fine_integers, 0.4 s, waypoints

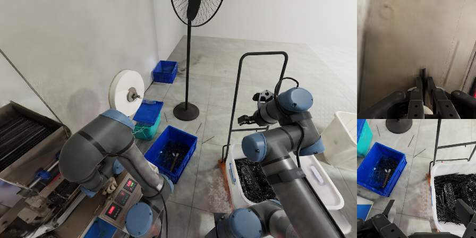R 376 -281 1113, 48 0 -88, -1 -100 -1, 87. L 299 511 624, 0 -1 -100, -12 -99 1, 11. Camera -118 43 1648, 69 4 -72, 5 -100 -1
37620,-28064,111334,-30364,218,-7750,8749,29881,51051,62404,31304,-1919,-8,1125

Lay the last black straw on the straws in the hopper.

37621,-28064,111336,-30364,218,-7750,8759,30534,50957,62482,31299,-1897,-34,24
